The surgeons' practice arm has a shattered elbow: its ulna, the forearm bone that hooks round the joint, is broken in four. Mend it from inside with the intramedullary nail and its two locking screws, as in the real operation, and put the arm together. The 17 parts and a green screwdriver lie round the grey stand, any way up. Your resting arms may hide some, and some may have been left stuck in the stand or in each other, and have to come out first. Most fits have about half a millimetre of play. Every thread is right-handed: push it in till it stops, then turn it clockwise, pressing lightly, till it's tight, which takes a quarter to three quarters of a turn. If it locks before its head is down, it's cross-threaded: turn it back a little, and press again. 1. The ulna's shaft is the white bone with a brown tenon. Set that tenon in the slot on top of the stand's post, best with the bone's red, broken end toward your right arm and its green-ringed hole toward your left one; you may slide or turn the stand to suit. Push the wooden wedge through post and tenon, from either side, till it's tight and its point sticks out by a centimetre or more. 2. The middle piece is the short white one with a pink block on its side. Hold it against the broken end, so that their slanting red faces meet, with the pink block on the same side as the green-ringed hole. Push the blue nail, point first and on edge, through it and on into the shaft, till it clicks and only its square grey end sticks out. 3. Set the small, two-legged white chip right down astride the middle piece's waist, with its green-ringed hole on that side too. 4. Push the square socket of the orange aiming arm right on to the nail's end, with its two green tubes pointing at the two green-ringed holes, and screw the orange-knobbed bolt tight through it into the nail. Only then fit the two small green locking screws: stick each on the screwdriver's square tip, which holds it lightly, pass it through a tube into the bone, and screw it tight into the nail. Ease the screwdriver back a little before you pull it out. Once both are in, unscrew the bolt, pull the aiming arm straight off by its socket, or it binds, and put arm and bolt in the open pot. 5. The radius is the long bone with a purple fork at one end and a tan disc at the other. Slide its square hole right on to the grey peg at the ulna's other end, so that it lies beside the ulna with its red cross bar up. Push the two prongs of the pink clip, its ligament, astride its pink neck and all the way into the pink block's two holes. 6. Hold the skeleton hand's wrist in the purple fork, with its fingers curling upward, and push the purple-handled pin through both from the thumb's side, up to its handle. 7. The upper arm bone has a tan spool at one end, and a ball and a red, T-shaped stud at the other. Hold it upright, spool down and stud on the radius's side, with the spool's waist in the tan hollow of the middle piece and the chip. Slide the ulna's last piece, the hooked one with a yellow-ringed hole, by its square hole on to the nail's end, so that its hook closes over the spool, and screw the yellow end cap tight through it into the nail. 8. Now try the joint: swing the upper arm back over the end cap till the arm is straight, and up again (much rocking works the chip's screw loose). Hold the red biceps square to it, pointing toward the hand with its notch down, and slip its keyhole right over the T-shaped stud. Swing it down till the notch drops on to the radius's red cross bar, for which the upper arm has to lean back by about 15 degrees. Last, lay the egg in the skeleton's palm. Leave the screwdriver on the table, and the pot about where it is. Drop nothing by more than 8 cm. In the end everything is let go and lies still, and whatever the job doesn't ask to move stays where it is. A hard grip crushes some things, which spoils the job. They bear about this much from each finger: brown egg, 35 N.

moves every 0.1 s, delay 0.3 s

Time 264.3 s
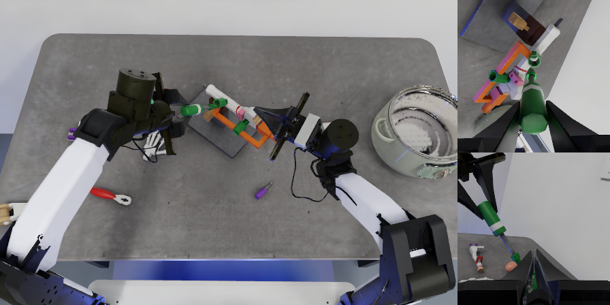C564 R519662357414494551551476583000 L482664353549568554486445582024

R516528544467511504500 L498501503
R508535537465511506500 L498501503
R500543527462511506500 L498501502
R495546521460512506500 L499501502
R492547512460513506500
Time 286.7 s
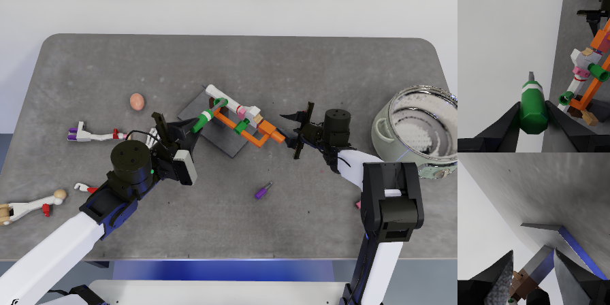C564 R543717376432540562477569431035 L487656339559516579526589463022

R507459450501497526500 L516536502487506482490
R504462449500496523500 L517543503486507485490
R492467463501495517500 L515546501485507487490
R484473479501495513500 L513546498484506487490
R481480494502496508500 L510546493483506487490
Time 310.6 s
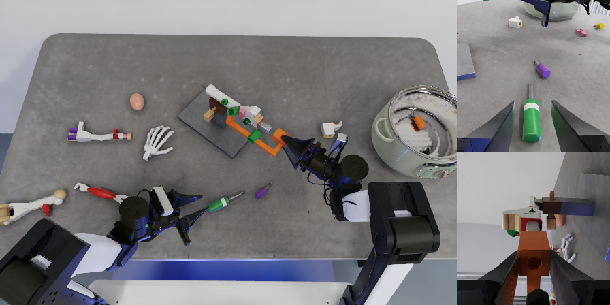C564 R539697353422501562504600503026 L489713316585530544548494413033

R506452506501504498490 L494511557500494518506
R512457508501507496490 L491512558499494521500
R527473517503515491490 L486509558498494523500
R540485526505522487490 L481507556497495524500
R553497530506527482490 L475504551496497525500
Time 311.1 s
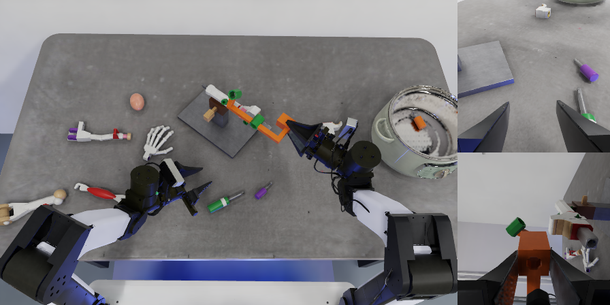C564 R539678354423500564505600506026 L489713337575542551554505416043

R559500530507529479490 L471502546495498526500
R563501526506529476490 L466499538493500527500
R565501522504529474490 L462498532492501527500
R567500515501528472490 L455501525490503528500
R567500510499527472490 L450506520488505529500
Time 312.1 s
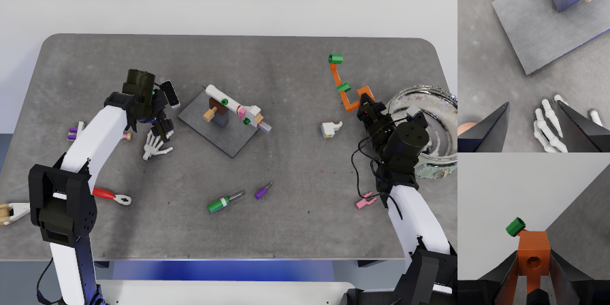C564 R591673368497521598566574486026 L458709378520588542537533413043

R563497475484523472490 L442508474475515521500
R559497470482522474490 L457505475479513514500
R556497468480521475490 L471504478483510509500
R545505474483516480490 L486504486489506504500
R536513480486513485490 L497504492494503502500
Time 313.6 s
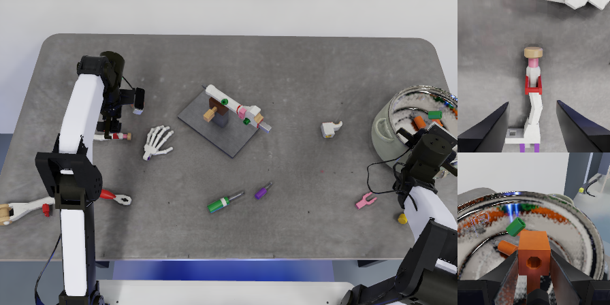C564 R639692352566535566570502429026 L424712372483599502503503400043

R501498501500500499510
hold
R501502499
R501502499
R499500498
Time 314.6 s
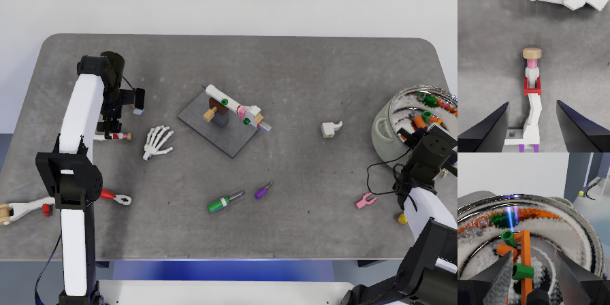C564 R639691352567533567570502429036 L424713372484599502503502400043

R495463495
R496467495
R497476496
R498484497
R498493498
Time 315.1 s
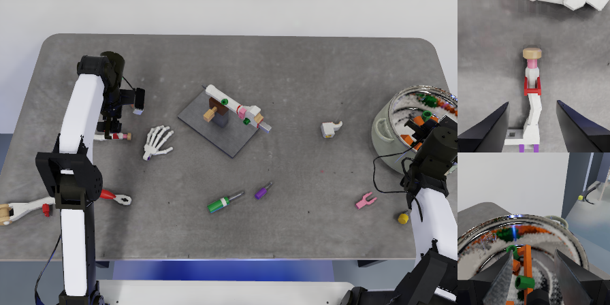C564 R637676350567532567570502429036 L424713372484599502503502400043

R499498499
hold
hold
R500498500
R500498500
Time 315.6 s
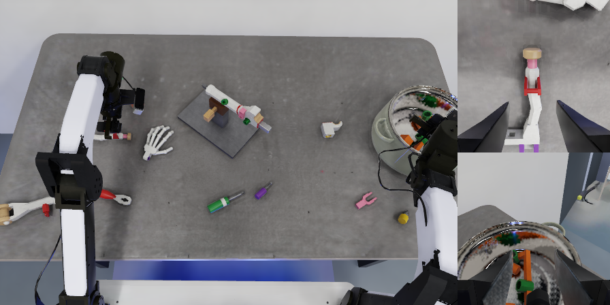C564 R636671349567534567570502429036 L424713372484599502503502400043

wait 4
L499505500
L498511500
L498517501
L497516502
L497514503
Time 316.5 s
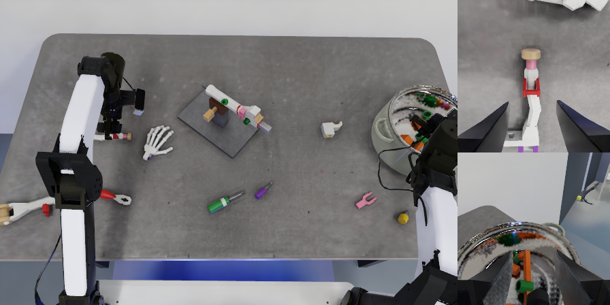C564 R636671349567533566570501429036 L424714371484599500503501400043

L497508503
L498506503501501500500
L499506502
L498507501
L498508501
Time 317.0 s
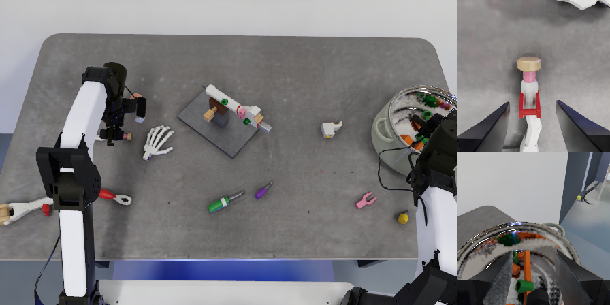C564 R636671349567533566570501429036 L423722371484599500502501400043

L498507501
L499505501
L499505501
L499506501
L499505500500500500460
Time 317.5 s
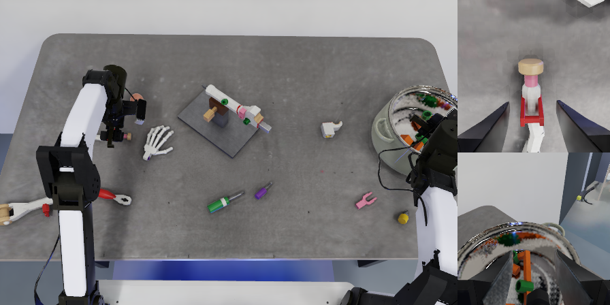C564 R636671349567533566570501429036 L423725371484599501502501400043

L499503500500500500460
L499501500500500500471
L499501500500500500482
L499501500500500500482
L499501500500500500482
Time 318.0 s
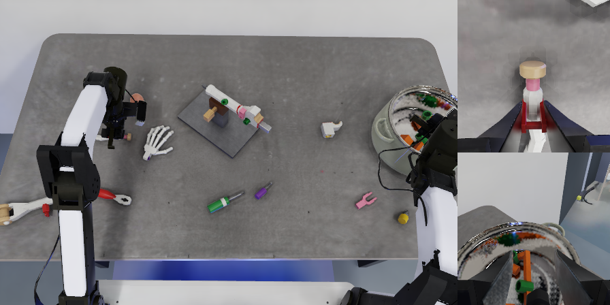C564 R636671349567533566570501429036 L423726371484599501502501400019

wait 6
R493501505501499501500 L500496500
R485501510501497501500 L501493500
R470503519502492503505 L507484500501499497490
R459504524503490504505 L514477500503499494490
R448505527504487505500 L529471498505499486490
R444504527504486505500 L540466498507498480490
R442505523504486505500 L551464496507498475490
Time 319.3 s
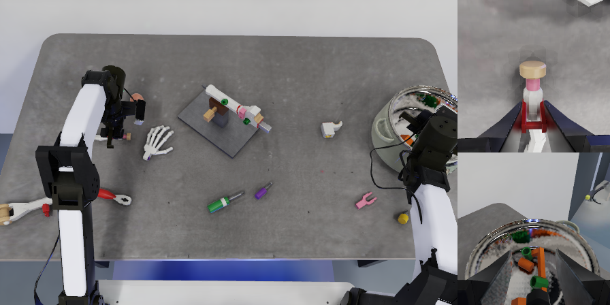C564 R628671353562534571575503433039 L423725371487599500502500400019

R440506521503486505500 L555464495507499473490
R439507517502487506500 L555461493507500472490
R438507514502487506500 L553458491506500472490
R438506510502487506500 L551455488505501473490
R438504508502487506500 L549454486505502473490
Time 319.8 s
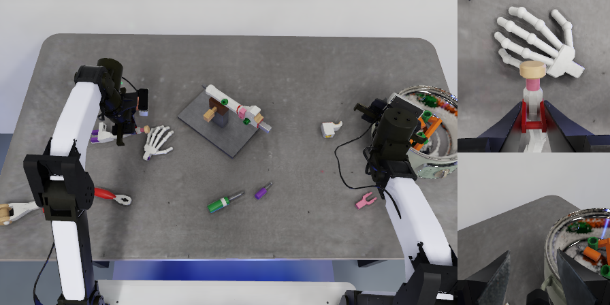C564 R601674365542534584587512452041 L441711368520598507506506400019

R438505504502487506500 L544455485504502474490
R438505501502487506500 L540456485504502476490
R438504497502487506500 L530465488503502482490
R438507494500487506500 L522472491503502487490
R438507491500487506500 L512483495502501493490
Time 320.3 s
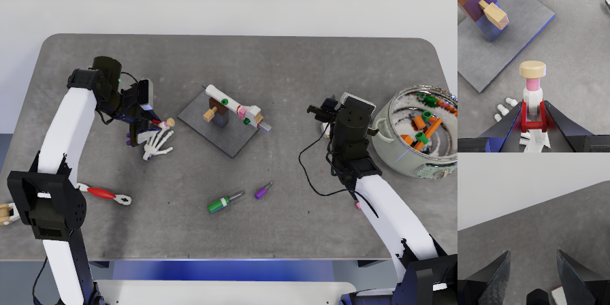C564 R571676370518535592594521473041 L461694361557581512508509401019

R439507488500487506500 L507489498501501496490
R439505485500487506500 L505492500
R440506482499487506500 L505492500
R441506478499487506500 L504493500
R442505476499487506500 L504493500
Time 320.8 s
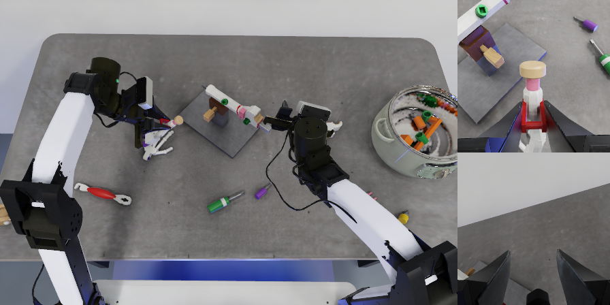C564 R541678366495534594595529495041 L466687358568572512508509401019

R444505472499487506500 L504494500
R445506470498488505500 L502496500
R446506467498488505500 L501497500
R448506465498488505500
R451504468498489506500
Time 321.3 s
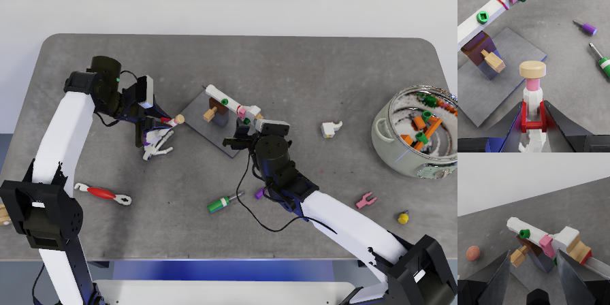C564 R513679355471534590591538515041 L467686358569571512507509401019

R452505472497491507500
R453511489497497509500
R453515503497502511500
R455524516496507513500
R455530521495510514500
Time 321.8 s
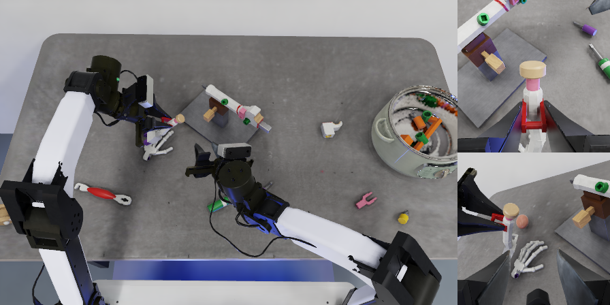C564 R488682341453534581584546530041 L467686358569571512507509401019

R460535521496510514500
R465537518496510514500
R475529513497508511500
R484521508498505508500
R493510504499503505500
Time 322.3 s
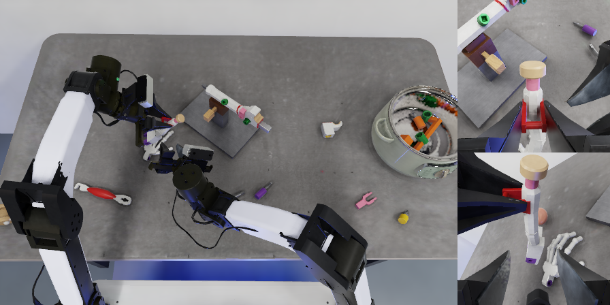C564 R466696348456530584576563517041 L467686358569571512507509401019

R498505502
R500503500
R500503500
R500504500
R500504500
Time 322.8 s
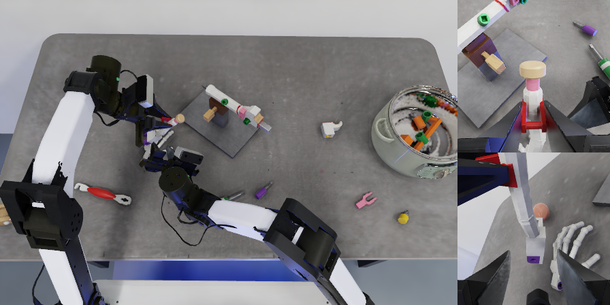C564 R460703351458528586570570511041 L467686358569571512507509401019

R500503500
hold
hold
hold
hold
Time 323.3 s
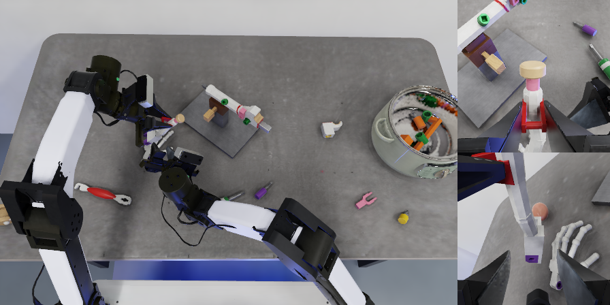C564 R460704351458528587570570511041 L467686358569571512507509401019

R498501503
R496503507
R494505512
R494506514500500499500
R495507513
R496505508
R497504507
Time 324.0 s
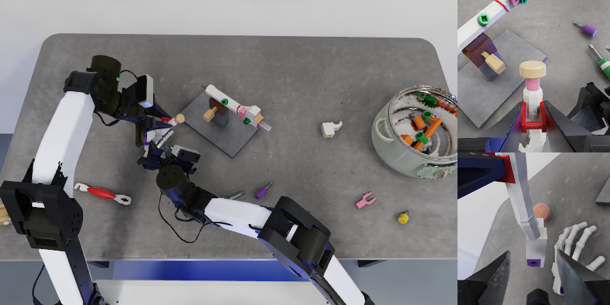C564 R458705354459527587570571511041 L467686358569571512507509401019

R497503507
R497504508
R498504508500500499500
R499504505
R499503505
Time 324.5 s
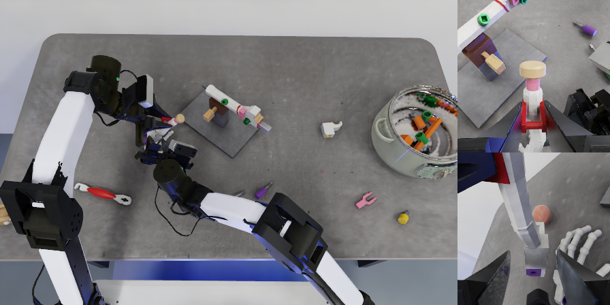C564 R456706358459527587570571511041 L467686358569571512507509401019

R498502505
R499502504500500498460
R501503502500499498460
R501502501500499499473
R500501501500499499479
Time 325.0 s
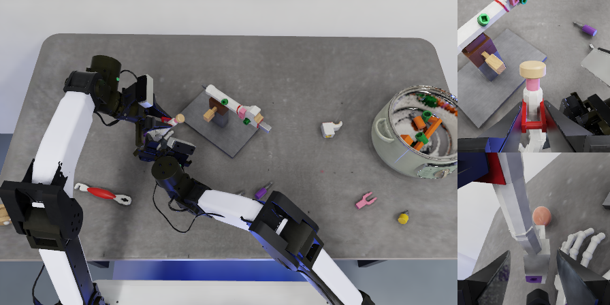C564 R455707360459527587570571511034 L467686358569571512507509401019

R500501501500499499479
R501501501500500499479
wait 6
L500501500500500500514
L500501500500500500514
L500501499500500500512
R499497500
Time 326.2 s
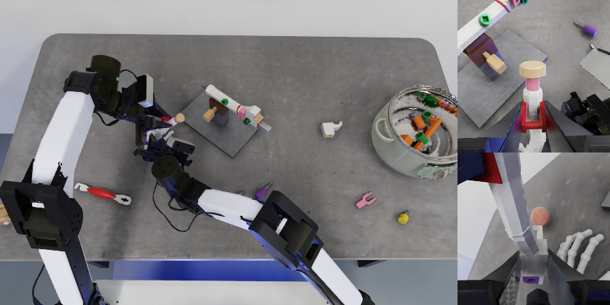C564 R456707360460527587571570511022 L467685359569571512507510401019

R499496500
R499496500
R499497500
R499498500 L496498501
L493494500
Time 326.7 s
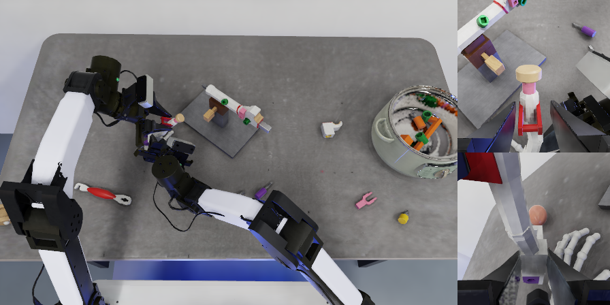C564 R456708360460529587572569511022 L468685358570571512507509401032

R501497502500502505490 L485488498
R503495505500505509490 L477486497
R509491510500510518490 L467488497
R514489514500515524490 L462493496
R518486516501518530490 L466498496
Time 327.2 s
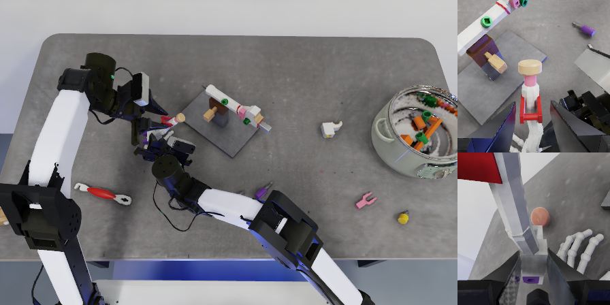C564 R456707361460526588569572510022 L464682358569571513507511401032

R521486516501518534490 L474499496
R524485519502518533490 L488500497
R525486523503518531490 L497501497
R529490532504519524490
R531494539503519517490
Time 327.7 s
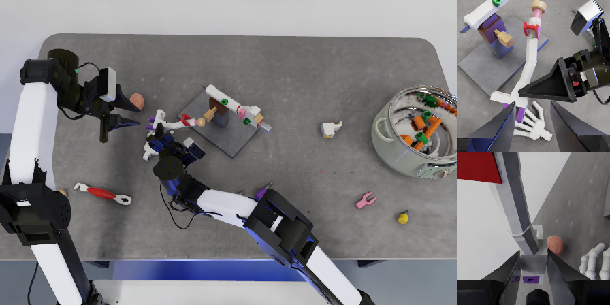C564 R462702366474511596535593499022 L449679358569571513508511401032

R534498542502519510490
R534500540501518506490
R526503529500514503490
R519504520499510501490
R509504509499504500490
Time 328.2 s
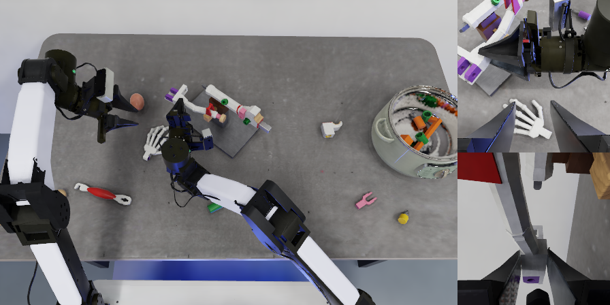C564 R475696383503499600503600501022 L448679358569571513507511401032

R503504504
R500505502
R500505501
R500505501
R500504501
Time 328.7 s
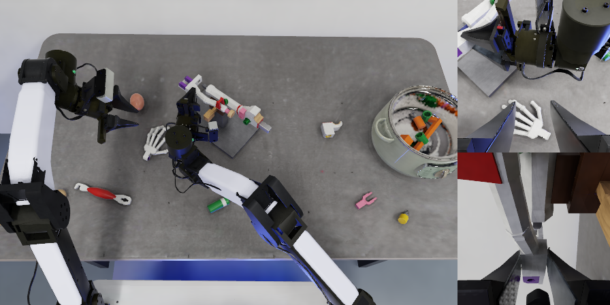C564 R482696389516499599500600501022 L449679357569571513507510401032

R500504501
R500503501
R500503501
R500502500
hold
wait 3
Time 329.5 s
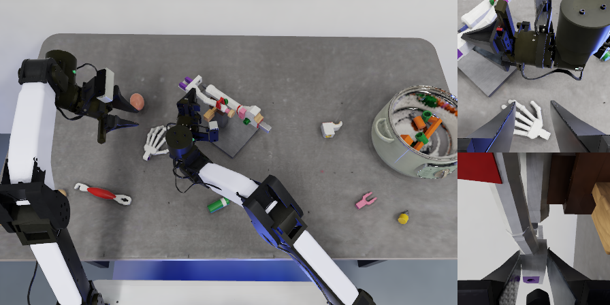C564 R482697389515499599501600500022 L449679357569571512507510401032

R501499499
R502500498
R504498496
R505495495500501501490
R505495495
R505496495
R505498495
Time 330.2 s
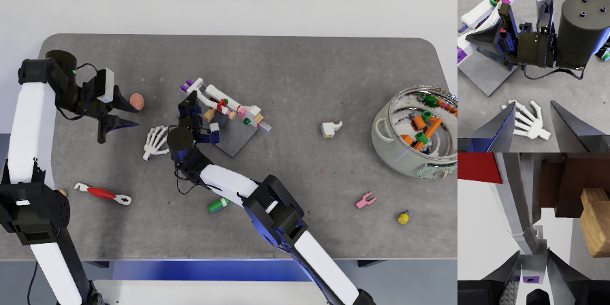C564 R483699388515500599502600499022 L449679357569571512507510401032

R505497495
R505496495
R507496496
R508496496501503502490
R509496497501504502490
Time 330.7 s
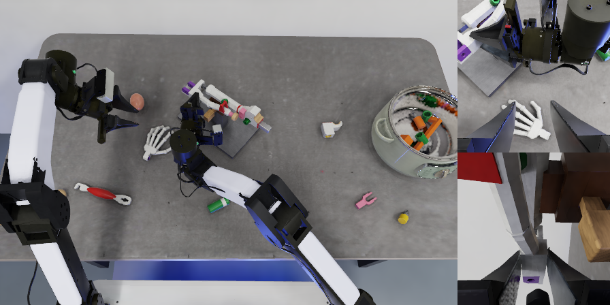C564 R484699387513501599502600499022 L449679357569571512507510401032

R509496498501505502490
R509496499500506502490
R509496498500506502490
R510497499500506501490
R510497499501505501490
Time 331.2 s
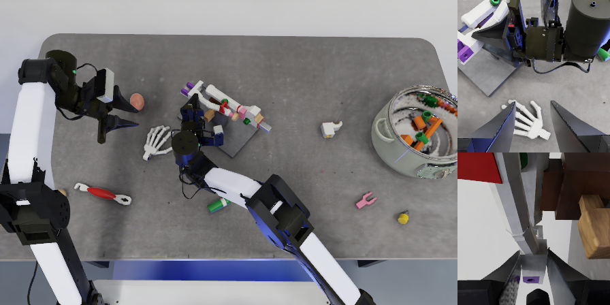C564 R483699386510501599502600499022 L449679357569571512507510401032

R509497499501505501490
R509497499501505501490
R509497499500505501490
R509497499500505501490
R509498499500505501490
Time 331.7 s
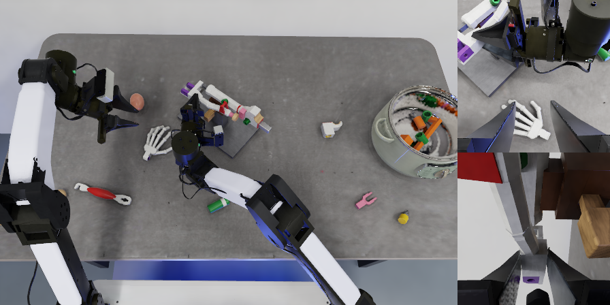C564 R483698386510501599502600499022 L449679357569571512507510401032

R509498500501505501490
R509498500501505501490
R509498500501505501490
R509498500500505501490
R507499501500505500490
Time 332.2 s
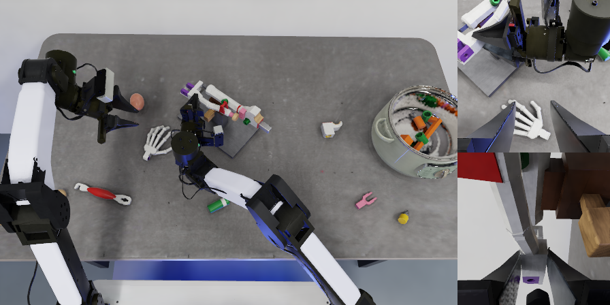C564 R483698386510501599502600499022 L449679357569571512507510401032

R505500501500504500490
R503500502500503500490
R500500503500501500490
R498500503
R497500504500499500490
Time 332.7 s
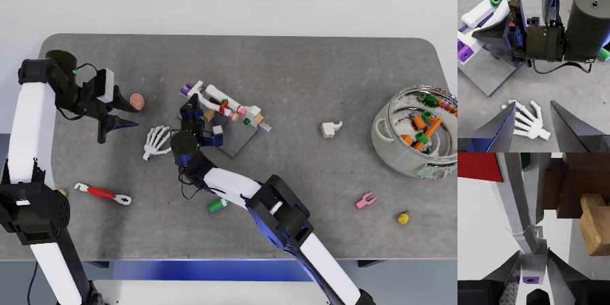C564 R483698385511501599502600499022 L449679357569571512507510401032

R495501504
R495502503
R495503503500497499490
R495503503500496499490
R495503502499496499490
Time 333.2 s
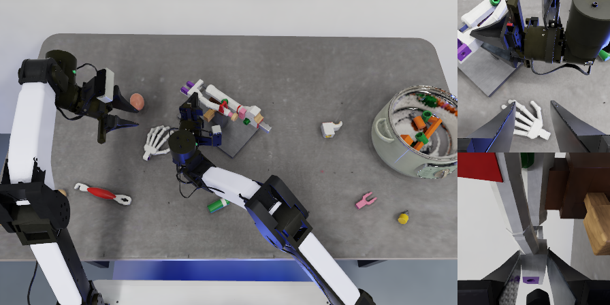C564 R483697386514500599501600499022 L449679357569571512507510401032

R494503502499496499490
R494504503499496499490
R495503502499496499490
R494503502500496499490
R492502500500496499490
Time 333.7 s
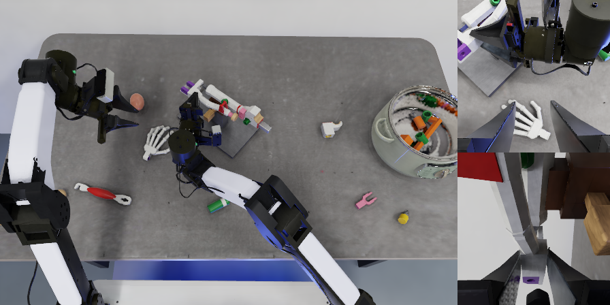C564 R483697386514500599501600500022 L449679357569571512507510401032

R493501500500496499490
R493501500500496499490
R494501500500497500490
R498501499
hold
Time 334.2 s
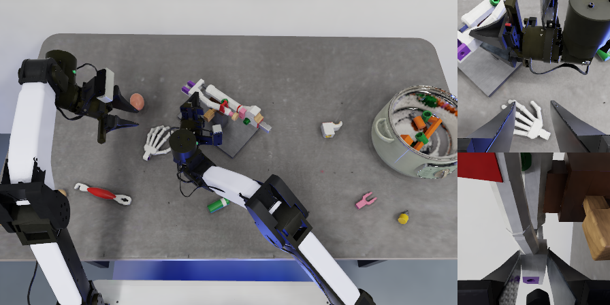C564 R483698387513501599501600499022 L449679357569571512507510401032

hold
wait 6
R501498501500501500490
R502498502500502500490
R504499502500504500490
R505501502500504499490
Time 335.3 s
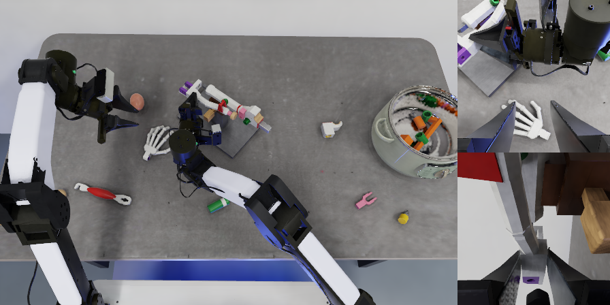C564 R482698387511501599502600499022 L449679357569571512507510401032

R506502500499503499490
R505501499
R506501498
R506501497
R506500497
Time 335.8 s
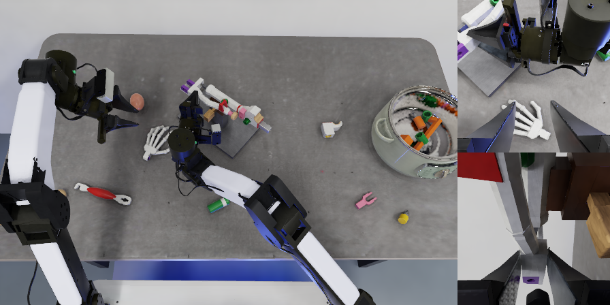C564 R483697387515500599501600500022 L449679357569571512507510401032

R506500498
R505501498
R504500498
R504501498
R504501498
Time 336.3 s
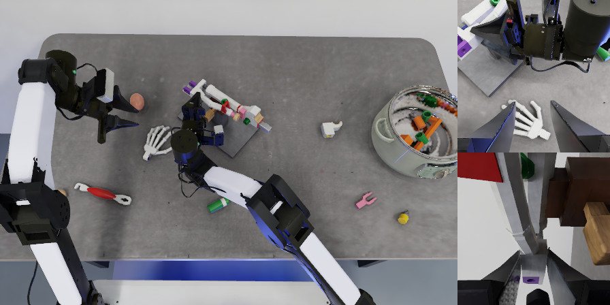C564 R485697386514500599501600499022 L449679357569571512507510401032

R505500498
R505501498500503499490
R504501499500503499490
hold
hold
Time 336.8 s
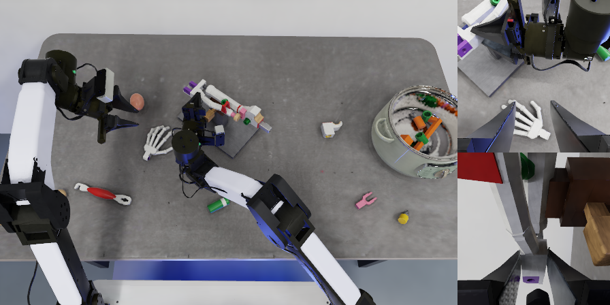C564 R485697386514500599501600499022 L449679357569571512507510401032

hold
hold
hold
hold
hold
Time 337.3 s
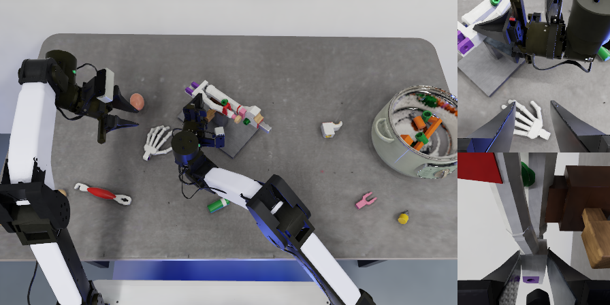C564 R486697385517500599502600499022 L449679357569571512507510401032

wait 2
R501500499
hold
R503500498
R505500496
R505500495
R505501495
R504501496
R504500497
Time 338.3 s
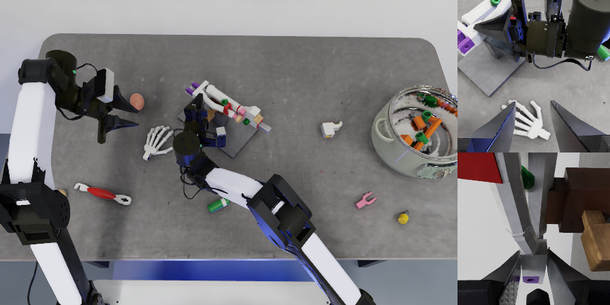C564 R487697385515500599502600500022 L449679357569571512507510401032

R503500498
R502500498
R502500498
R502500498
R502501498
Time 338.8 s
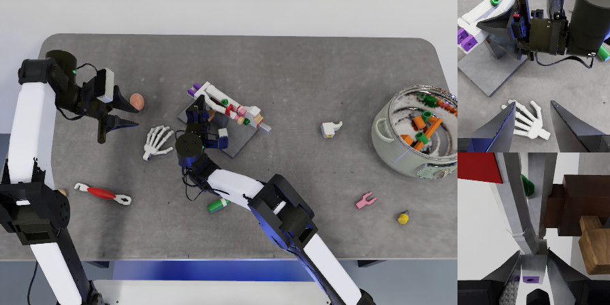C564 R488697384515500599502600500022 L449679357569571512507510401032

R502500498
R502500499
R502500499
R502500499
R502501499
R502501499
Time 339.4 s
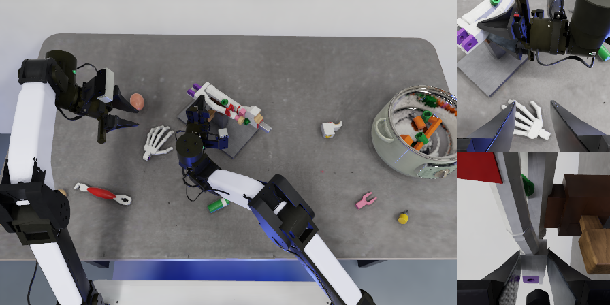C564 R488697384514500599502600500022 L449679357569571512507510401032

R502500499
R502500499
R501501500
R500500501
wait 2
R500500501500500500514
R501500501500500501510
R500500501500499500508
R493500502501495500500
R492500502501495500500
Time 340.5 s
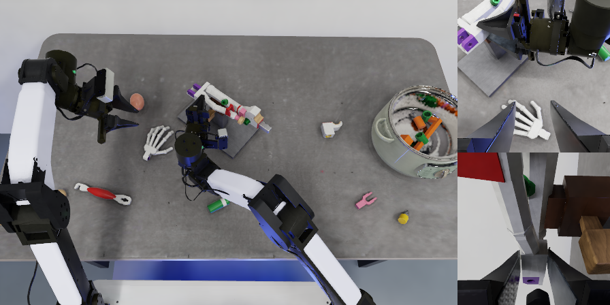C564 R489697384518501598502600499027 L449679357569571512507510401032

R495500501500497500500
R496501496
R497501491
R496495482498498497500
R495488475497497494500
